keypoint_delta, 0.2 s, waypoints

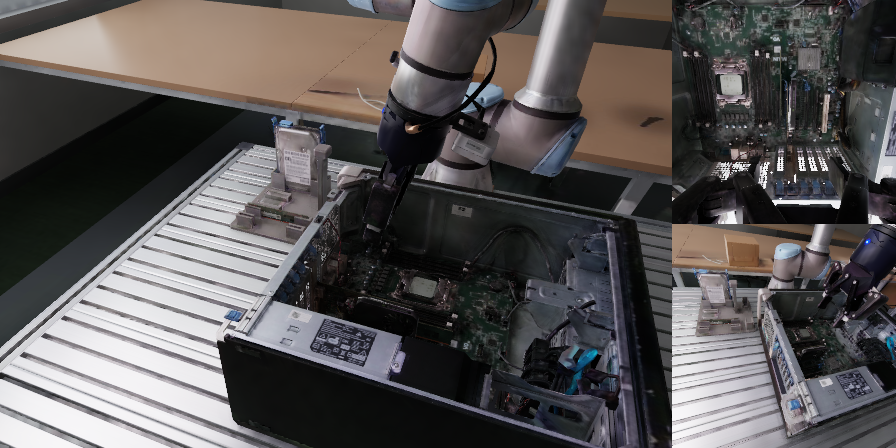R 58 372 519, -20 98 9, -35 1 -94, 67. Camera 604, 0 59 81, 100 -1 0

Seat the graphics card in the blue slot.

done
